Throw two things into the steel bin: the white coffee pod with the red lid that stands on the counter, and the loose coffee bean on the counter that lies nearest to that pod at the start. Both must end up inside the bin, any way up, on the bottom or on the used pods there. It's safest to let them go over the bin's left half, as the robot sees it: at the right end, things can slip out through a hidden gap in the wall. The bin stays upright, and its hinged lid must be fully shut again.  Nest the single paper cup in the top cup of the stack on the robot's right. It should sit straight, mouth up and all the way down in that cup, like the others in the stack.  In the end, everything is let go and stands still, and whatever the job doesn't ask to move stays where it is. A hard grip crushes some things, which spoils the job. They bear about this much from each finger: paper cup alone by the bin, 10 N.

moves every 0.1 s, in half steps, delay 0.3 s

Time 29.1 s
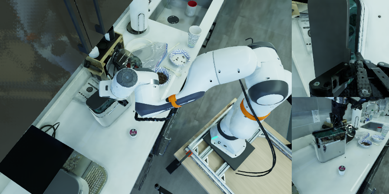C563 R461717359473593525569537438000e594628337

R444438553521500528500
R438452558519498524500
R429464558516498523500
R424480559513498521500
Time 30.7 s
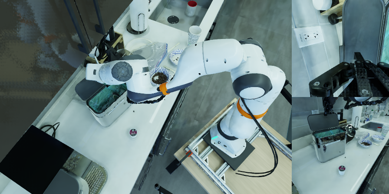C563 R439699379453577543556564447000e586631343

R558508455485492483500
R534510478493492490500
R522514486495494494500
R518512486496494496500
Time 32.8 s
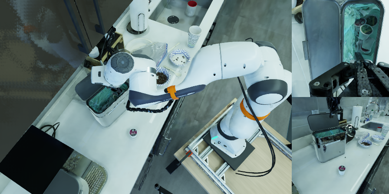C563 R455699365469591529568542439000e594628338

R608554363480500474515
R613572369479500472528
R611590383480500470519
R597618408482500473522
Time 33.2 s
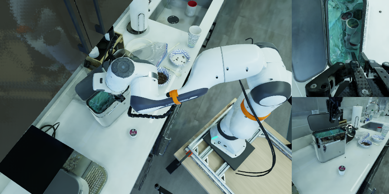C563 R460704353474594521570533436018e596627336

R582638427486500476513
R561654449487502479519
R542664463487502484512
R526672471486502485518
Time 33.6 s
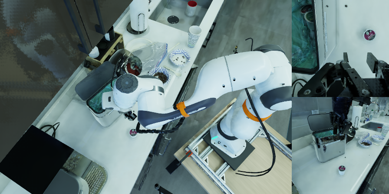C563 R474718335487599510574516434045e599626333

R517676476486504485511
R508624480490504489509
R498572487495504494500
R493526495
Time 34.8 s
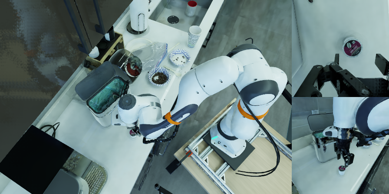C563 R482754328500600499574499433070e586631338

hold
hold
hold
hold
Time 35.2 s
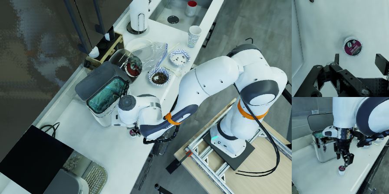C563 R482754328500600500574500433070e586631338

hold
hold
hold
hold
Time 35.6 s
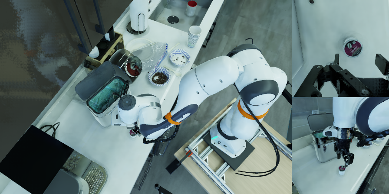C563 R482754328500600500574500433070e586631338

R500538500
R498576501
R498598501
R496606497
R495586498
R493562499
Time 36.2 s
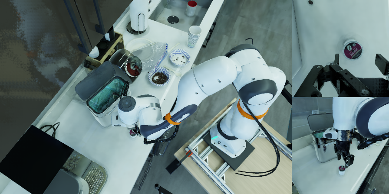C563 R483757329501600501575500434070e584631339

R493536499498502505470
R493518499500502504470
R493510499500502504472
R494506501500502504483
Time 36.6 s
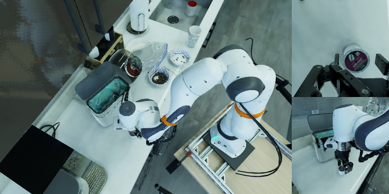C563 R483769328503600500575498434069e578635342

R494506501500500504489
R494506501500500504489
R496508500500500504490
R499508498
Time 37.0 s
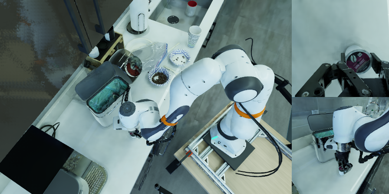C563 R483770328502600500575498433050e577636343

R503508496
R505508497
R506506499
R506506499
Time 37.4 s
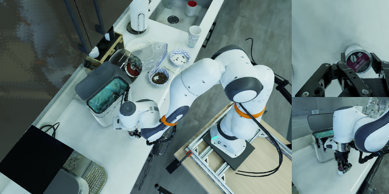C563 R482770329500600500574499433050e577636342

R506508499
R506508499
R506508499
R506506499
R506506499
R506506499
R506506499
R506506499
R506506499
R506506499
R506506499
R506506499
R502454504504500503490
R497402508508500507490
R493352513512500510490
R494314514513500513490
R497294513513502513490
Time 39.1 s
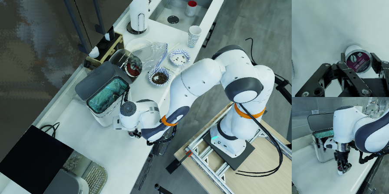C563 R481769329499600500575501433050e578635342

R500290509513500512490
R496298513513500512490
R486306516513498512490
R467326528513496512490
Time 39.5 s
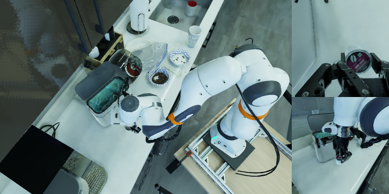C563 R477747332490599508573512433050e589629336

R449342541513496512490
R422388567515496512490
R398426590518496513490
R383476602517498512490
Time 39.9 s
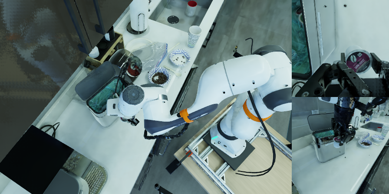C563 R473720335481597516571525434050e601626332

R367512601514498511490
R370546588506500508490
R376568578
R410550552
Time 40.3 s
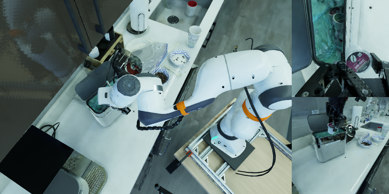C563 R461709347472593525569537438050e597627334

R440524532
R465496515
R481478507
R488474506
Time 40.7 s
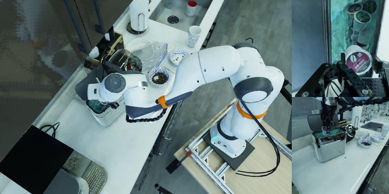C563 R447719357470592527569540439050e583632341

R491478505
R496484504
R502492504
R504500503
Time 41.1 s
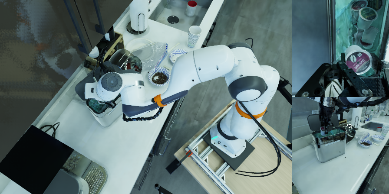C563 R444719358469591526568541439050e581634343

R504504503
R501504502
hold
hold
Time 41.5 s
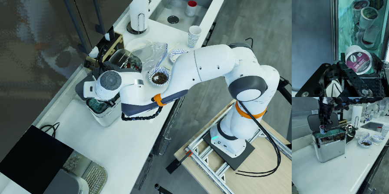C563 R444717359469591527568541439050e581634343

hold
hold
hold
hold
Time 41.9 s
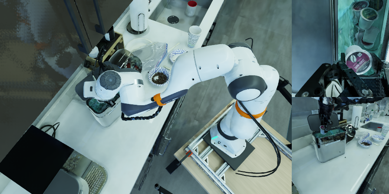C563 R444718359470592527568540439050e580634343

R500500500502500499517
R500500500502500499517
R500500500500500500517
R502500499500500500509
R502502499
hold
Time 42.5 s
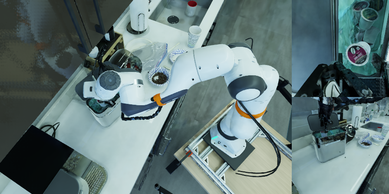C563 R444717359470592527568540439063e580634343

hold
hold
hold
hold
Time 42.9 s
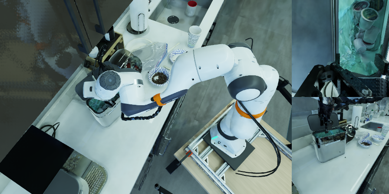C563 R444717359470592527568540439068e580634343

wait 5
R552482487493522504486
R602464475487542509486
R641476469478566514479
R668492469475584517489
R669538479471594519482
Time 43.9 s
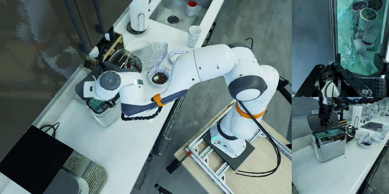C563 R445717358471592527565540435060e582633342

R661580490470600520491
R635616506467602523485
R614634516467604523494
R582648534466604526493
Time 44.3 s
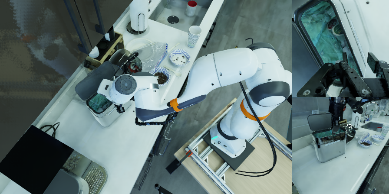C563 R464718353475593527530534411040e595627336

R559654546466604526500
R533660557468602525500
R516668563468600525500
R501622547476570519500
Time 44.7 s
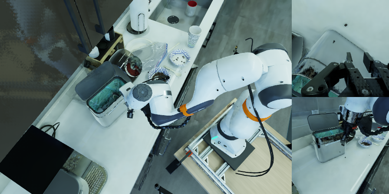C563 R480739355479595524477519405028e599626335

R493574526484540513500
R488526511492518506500
R484496504498508505500
R484486504500502504500
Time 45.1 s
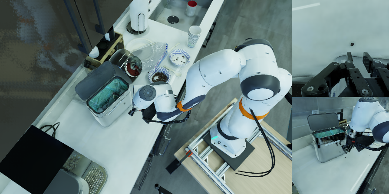C563 R485761363480596521436503423027e591629342

R488488504
R494492501
R498496501
hold
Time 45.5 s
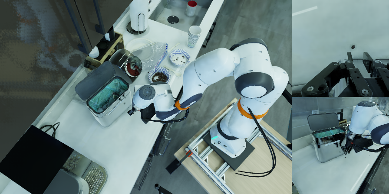C563 R484763363480596519432501427027e588630344

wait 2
R498520505
R496538509
R494552510
R493558513
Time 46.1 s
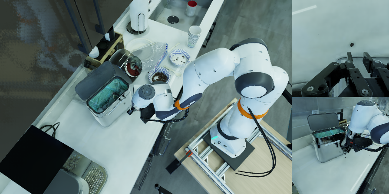C563 R483762364479596519432500426027e588631345

R490556512
R487540509
R486532507
R485528505
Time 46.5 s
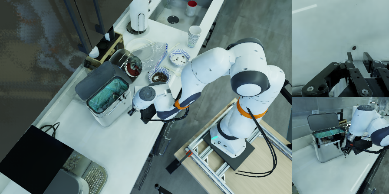C563 R483767364479596520433501426027e585632347

R487528505
R488526504
R488526504
R488526504
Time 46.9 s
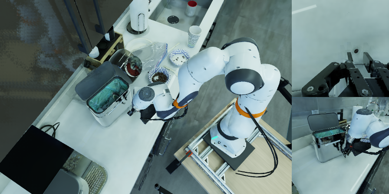C563 R482771366479596519433500426027e582634349

R488524504
R490524503
R490520503
R493516504
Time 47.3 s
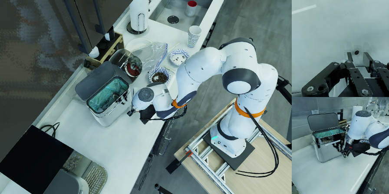C563 R482773366479596519433500426027e581635350

R493512504
R493510504
R494510501
R494512501
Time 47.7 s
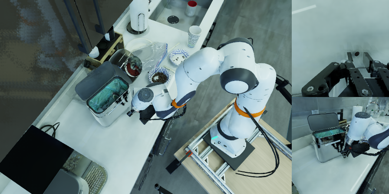C563 R481774366479596519433500426027e579635351

R494510501
R496508500
R496504502
hold
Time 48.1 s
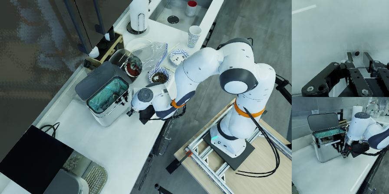C563 R481775366479596519433500426027e579636351

hold
hold
hold
hold
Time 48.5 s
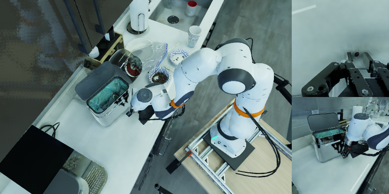C563 R480776366479596519432500426027e578637351

R504502498
R504504498
R504504498501500502472
R504502498500500500472
R504502498500502500475
R506504499500502500485
R506504499500502500493
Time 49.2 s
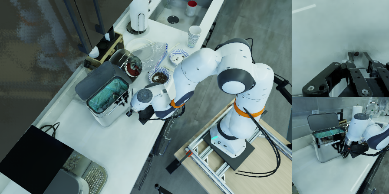C563 R480776366479596520433500426020e578637351

R506504499499500498493
R506504499499500498493
R506504499
R506504499
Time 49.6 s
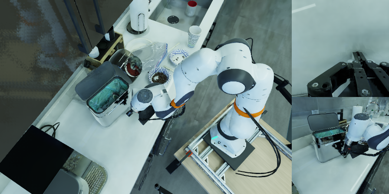C563 R480776366478596520432500427007e578637351

R506504499
R506504499
R506504499
R506504499
R506504499
R506504499
R506504499
R506504499
R506504499
R506504499
R506504499
R506502499
R506504499
R506502499
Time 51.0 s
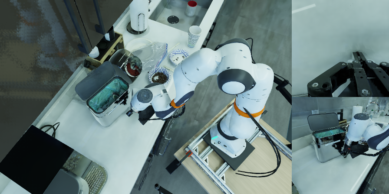C563 R480776366478596520432500427007e578636351

R506502499
R511484495
R513464491
R523426484
R525388478
R511338468514468497493
R499306458526436494493
R487294453535412489493
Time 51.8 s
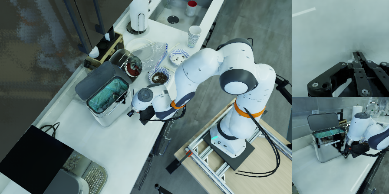C563 R482774364480597517432499427007e581635349

R478296453537402486493
R456306462539398485493
R433312469538394483493
R402328480537394484493
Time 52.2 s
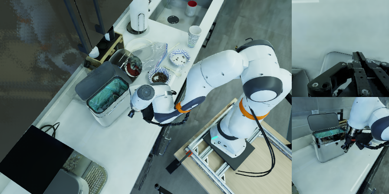C563 R482752358479596519457509410007e593628339

R381344491536394482493
R361376501533398481493
R345404509531404482493
R323460522529414486493
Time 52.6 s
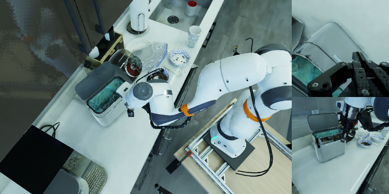C563 R475729353476594525510528405007e601626333

R304504534527424486493
R345516529518448491493
R387510521512472496493
R429488514507488501493
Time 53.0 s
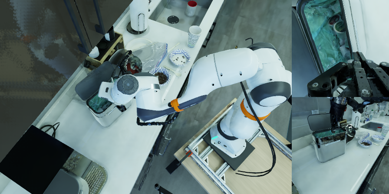C563 R458718354472592526555538426007e593628337

R455464509509494504493
R470454506509498504493
R474452506508500507493
R480462505505500506493
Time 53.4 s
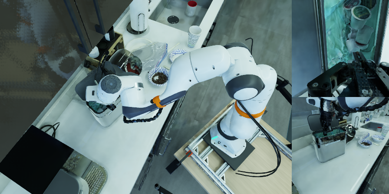C563 R445725356473593524569536437007e579635344

R487478505
R496494504
hold
R503506501
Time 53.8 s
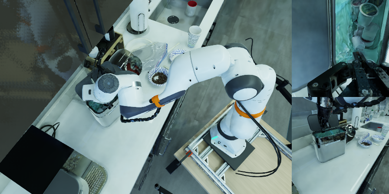C563 R442720357470592526569540439007e578635344

R502506499
R502506499
R502504499
hold
